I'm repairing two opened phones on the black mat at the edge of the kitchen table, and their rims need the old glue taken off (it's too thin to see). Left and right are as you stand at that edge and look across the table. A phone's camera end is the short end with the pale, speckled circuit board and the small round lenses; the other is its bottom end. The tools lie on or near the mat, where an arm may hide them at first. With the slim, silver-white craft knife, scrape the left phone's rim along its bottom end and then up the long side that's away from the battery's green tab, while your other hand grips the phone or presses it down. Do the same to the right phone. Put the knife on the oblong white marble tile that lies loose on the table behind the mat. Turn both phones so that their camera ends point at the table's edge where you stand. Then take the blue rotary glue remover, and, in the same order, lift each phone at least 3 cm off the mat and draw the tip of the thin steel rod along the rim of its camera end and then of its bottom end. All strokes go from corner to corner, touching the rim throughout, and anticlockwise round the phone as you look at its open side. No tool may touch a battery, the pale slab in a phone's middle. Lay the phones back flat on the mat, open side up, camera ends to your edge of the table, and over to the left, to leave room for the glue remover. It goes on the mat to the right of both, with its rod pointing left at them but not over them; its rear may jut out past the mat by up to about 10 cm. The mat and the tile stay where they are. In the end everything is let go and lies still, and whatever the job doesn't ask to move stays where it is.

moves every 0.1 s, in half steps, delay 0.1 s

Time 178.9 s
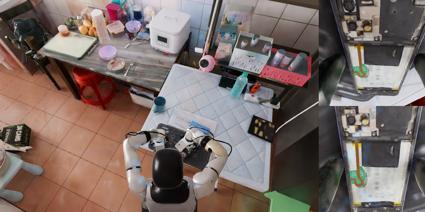C556 R534779360495599488432506573074e566722332 L495780367495599514401497489074e465710339

R466484526510460504490e466480524 L500488532506542496490
R462486524508460504490 L498488532506540496490
R458488518504462506490 L496488532506536498490
R472486520506474504490 L494488528506524500490
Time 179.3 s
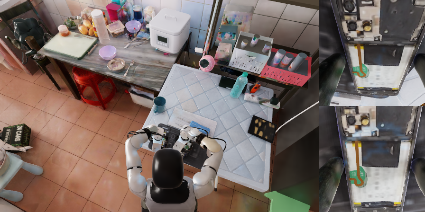C556 R527778362497599488416504554074e560721335 L496780370503599514401500517074e468711340

R482490522508482504490 L492492530506522500490
R484496520508484502490 L494496530506522498490
R482494520506486504490 L494496530506520500490
R486494520506492504490 L488498526506508500490
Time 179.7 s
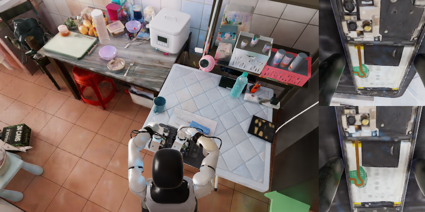C556 R525780362499599488411505545074e556722337 L496781371506599513405501532074e471712340

R492496518506498504490 L490502520508500500490
R492496516508498504490 L492502518508496500490
R492498514508498504490e494488504 L496504518508496500490
R492502514506500504490e492490504 L494506516506496500490
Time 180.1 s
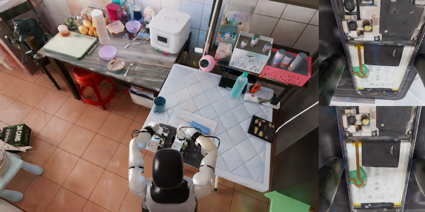C556 R525780363499599489410504543074e555722337 L496782372505599513406501534074e472713340

R492502512504502504490 L494502518506496500490
R492502510504504504490 L494502518506496500490
R492500510504504504490 L494502516508496500490
R492500510504504504490 L494502516508496500490
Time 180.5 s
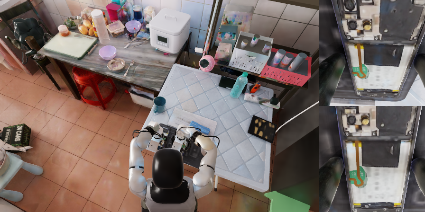C556 R525780363499599488409504542074e554721338 L496782372505599512406501534074e473713340

R492500510504504504490 L496502516508496498490
R492500510504504504490 L494502516506496498490
R492500510504504504490 L494502516506496500490
R492500510504504504490 L494500516508496500490
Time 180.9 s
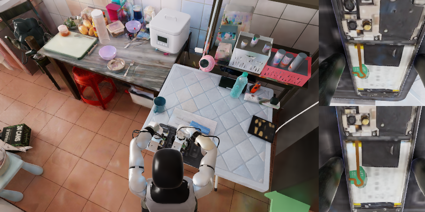C556 R525780363499599488409504542074e554721338 L496782372506599512406501535074e472713340

R492500510504504504490 L494502516508496500490
R492500510504504504490 L496502516506496498490
R492500510504504504490 L496500516506494498490
R492502510504504504490 L494500516506494500490
